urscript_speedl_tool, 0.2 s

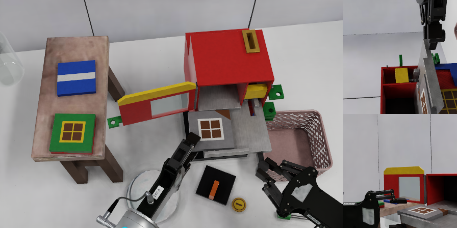R 155 615 221, -76 3 65, 65 0 76, 18. L 30 609 255, 53 4 85, -2 100 -3, 48. Camera 834, 0 88 47, 100 0 0

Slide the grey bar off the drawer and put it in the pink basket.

speedl(in_tool([0.000, 0.000, 0.000, 0.00, 0.00, 0.00]), a=5) # right
rq_move(255) # right
speedl(in_tool([-0.001, 0.000, -0.002, 0.00, -0.01, 0.00]), a=5) # left
rq_move(53) # left
